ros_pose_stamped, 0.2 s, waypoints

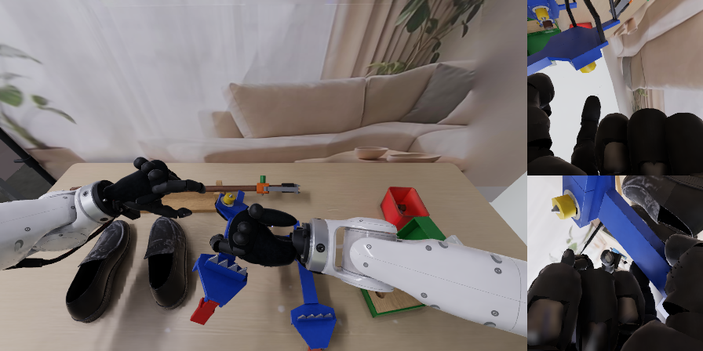R 366 61 219, 5 59 -81, -29 -76 -58, 26, tips -11 -130 202, 8 -165 202, -4 -124 119, -5 -129 104, 21 -117 96. L 453 142 248, -15 -79 -59, 60 -55 59, 41, tips -24 133 205, -1 176 197, -4 128 108, 4 136 94, 15 128 80. Camera 161 -10 622, 70 1 -72, 0 -100 -1
right_pose: {position: {x: 0.3663, y: 0.0612, z: 0.2191}, orientation: {x: -0.938, y: 0.149, z: 0.022, w: 0.311}}
right_gripper: {position: 0.0257}
right_thumb: {thumb_x: -0.0109, thumb_y: -0.1302, thumb_z: 0.2018}
right_index: {index_x: 0.0082, index_y: -0.1645, index_z: 0.2015}
right_middle: {middle_x: -0.0039, middle_y: -0.1235, middle_z: 0.1195}
right_ring: {ring_x: -0.0048, ring_y: -0.1290, ring_z: 0.1039}
right_little: {little_x: 0.0206, little_y: -0.1174, little_z: 0.0964}
left_pose: {position: {x: 0.4531, y: 0.1420, z: 0.2479}, orientation: {x: 0.855, y: 0.252, z: -0.205, w: 0.404}}
left_gripper: {position: 0.0406}
left_thumb: {thumb_x: -0.0244, thumb_y: 0.1332, thumb_z: 0.2047}
left_index: {index_x: -0.0010, index_y: 0.1764, index_z: 0.1968}
left_middle: {middle_x: -0.0039, middle_y: 0.1275, middle_z: 0.1077}
left_ring: {ring_x: 0.0044, ring_y: 0.1361, ring_z: 0.0941}
left_little: {little_x: 0.0147, little_y: 0.1280, little_z: 0.0800}

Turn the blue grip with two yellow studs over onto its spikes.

right_pose: {position: {x: 0.3822, y: 0.0542, z: 0.2484}, orientation: {x: -0.908, y: 0.170, z: 0.049, w: 0.381}}
right_gripper: {position: 0.0000}
right_thumb: {thumb_x: -0.0111, thumb_y: -0.1302, thumb_z: 0.2018}
right_index: {index_x: 0.0082, index_y: -0.1647, index_z: 0.2016}
right_middle: {middle_x: -0.0038, middle_y: -0.1235, middle_z: 0.1196}
right_ring: {ring_x: -0.0047, ring_y: -0.1289, ring_z: 0.1040}
left_pose: {position: {x: 0.4520, y: 0.1329, z: 0.2607}, orientation: {x: 0.820, y: 0.256, z: -0.186, w: 0.476}}
left_gripper: {position: 0.0444}
left_thumb: {thumb_x: -0.0236, thumb_y: 0.1341, thumb_z: 0.2045}
left_index: {index_x: -0.0004, index_y: 0.1755, index_z: 0.1964}
left_little: {little_x: 0.0148, little_y: 0.1280, little_z: 0.0801}
